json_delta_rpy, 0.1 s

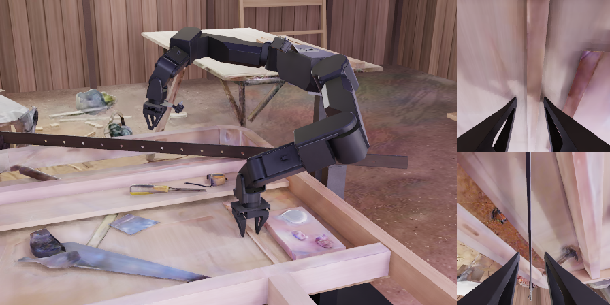R 503 -227 187, 15 -9 -98, 51 86 0, 39. L 354 358 12, 0 0 -100, -100 -3 0, 45. Camera 911 1683 785, -33 -88 -34, -94 35 0

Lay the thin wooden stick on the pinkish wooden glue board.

{"right": {"grip": 0.40}, "left": {"grip": 0.43}}
